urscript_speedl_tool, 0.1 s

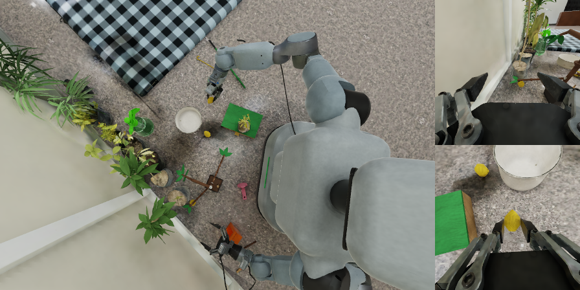R -52 1188 340, -27 87 -42, -84 1 54, 35. L -72 1020 -371, -87 28 41, 43 2 90, 101. Camera 1251, -1 100 6, 100 1 0

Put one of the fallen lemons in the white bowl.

speedl(in_tool([0.181, 0.040, -0.004, 0.00, 0.00, 0.00]), a=5) # right
rq_move(185) # right
speedl(in_tool([0.000, 0.000, 0.000, 0.00, 0.00, 0.00]), a=5) # left
rq_move(0) # left
